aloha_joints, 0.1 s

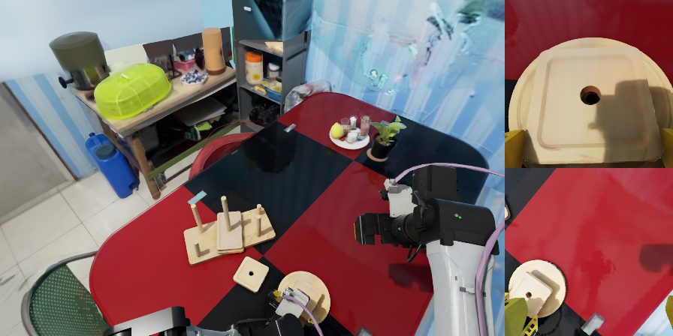R joints -13 77 97 -83 -7 -11, 273 -275 299, 46 2 -89, -1 -100 -2, 94. L joints -71 91 27 25 -27 -22, 184 -83 45, 65 -51 -57, -61 -80 2, 85. Camera -49 4 852, 69 4 -72, 2 -100 -3
[-1.245, 1.591, 0.465, 0.435, -0.473, -0.378, 0.90, -0.230, 1.340, 1.687, -1.455, -0.121, -0.190, 1.00]

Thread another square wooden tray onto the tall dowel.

[-1.144, 1.369, 0.525, 0.187, -0.438, -0.341, 0.46, -0.230, 1.340, 1.687, -1.455, -0.121, -0.190, 1.00]
